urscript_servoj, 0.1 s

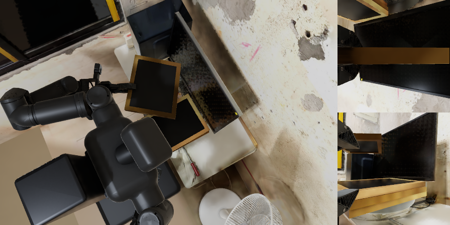R joints 69 -27 11 -112 -77 6 57, 69 -85 174, 72 69 4, 2 3 -100, 74. L joints 89 14 41 -130 108 38 -52, 134 306 325, 91 -42 1, 0 1 100, 27. Camera 107 -108 1475, 10 20 -98, 89 -46 0
servoj([1.2080, -0.4630, 0.1997, -1.9544, -1.3454, 0.0993, 0.9901]) # right
rq_move(81) # right
servoj([1.5539, 0.2466, 0.7186, -2.2730, 1.8792, 0.6614, -0.9087]) # left
rq_move(191) # left

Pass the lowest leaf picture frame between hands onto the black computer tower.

servoj([1.1909, -0.4078, 0.2107, -1.9077, -1.3162, 0.0968, 1.0053]) # right
rq_move(64) # right
servoj([1.6351, 0.2686, 0.7350, -2.2954, 1.9394, 0.5916, -0.9288]) # left
rq_move(255) # left
